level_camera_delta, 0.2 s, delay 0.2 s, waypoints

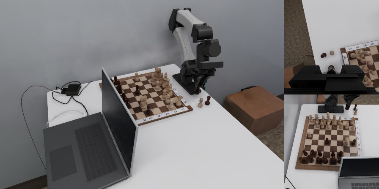R 278 561 781, 6 91 -42, -99 0 -15, 18. Camera 644, 0 62 78, 100 0 0

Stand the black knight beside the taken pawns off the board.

R504528486492505499485
